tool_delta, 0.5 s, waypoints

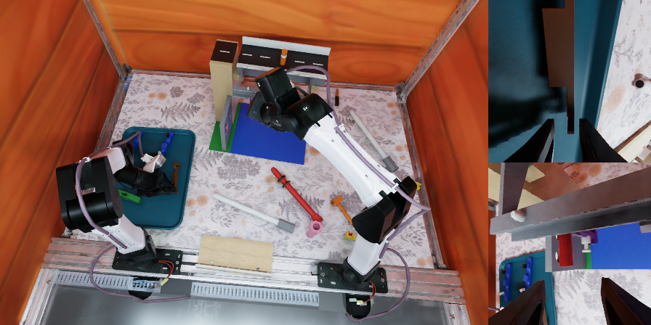R 51 659 515, -29 73 62, 86 48 -16, 43. L -229 910 378, 63 78 2, 78 -63 3, 21. Camera 940, 1 88 47, 100 -2 0

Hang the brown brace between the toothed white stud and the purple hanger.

R500500500500500500501 L506503504499501499501
